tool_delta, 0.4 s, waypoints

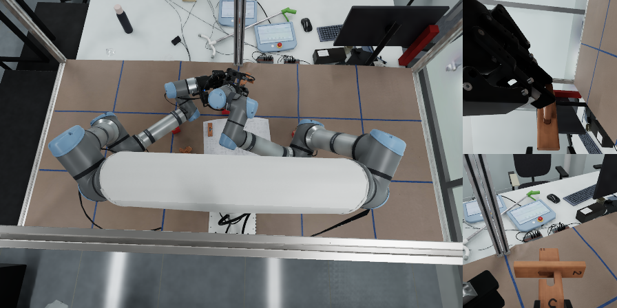R 37 1206 738, 33 71 62, 89 -1 -46, 27. L -14 1219 794, 95 7 29, -6 100 -7, 38. Camera 1635, -1 95 30, 100 1 0

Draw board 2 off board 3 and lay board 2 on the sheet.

R500500499500500500473 L499500533500500500501
